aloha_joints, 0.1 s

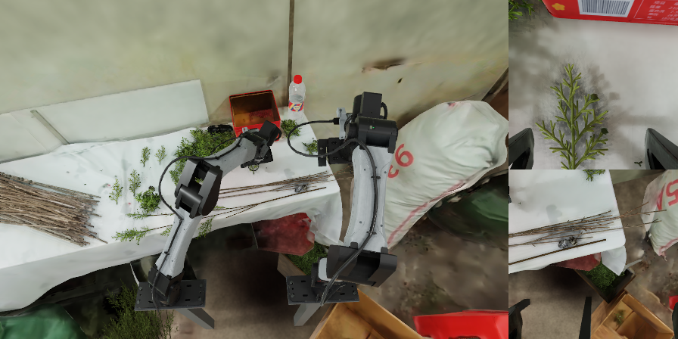R joints -13 77 98 -85 -6 -11, 272 -273 309, 46 1 -89, -1 -100 -2, 98. L joints -36 136 111 -44 -22 -44, 475 -39 49, 50 9 -86, 21 -98 1, 75. Camera -192 -45 938, 57 1 -82, -3 -100 -3
[-0.635, 2.367, 1.944, -0.763, -0.383, -0.764, 0.76, -0.226, 1.344, 1.716, -1.478, -0.112, -0.184, 0.99]

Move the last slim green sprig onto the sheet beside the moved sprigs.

[-0.615, 2.381, 1.884, -0.726, -0.353, -0.733, 0.77, -0.226, 1.344, 1.716, -1.478, -0.112, -0.184, 1.00]
